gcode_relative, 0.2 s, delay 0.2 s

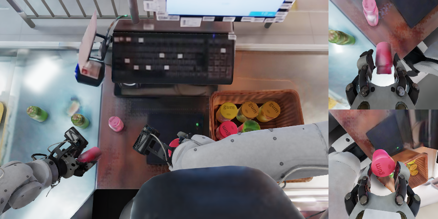R 260 -12 268, 23 8 -97, 84 -51 16, 65. L 266 290 116, 33 -45 -83, -70 -70 11, 51. Camera 184 34 964, 27 -1 -96, -4 -100 0

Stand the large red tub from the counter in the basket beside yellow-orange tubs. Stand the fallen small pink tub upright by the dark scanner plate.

T1 G91 G1 X12.0 Y-55.3 Z9.6 A0.0 B0.3 C-9.5 S45.3
T2 G91 G1 X8.6 Y-51.8 Z13.4 A8.9 B8.7 C4.2 S29.5
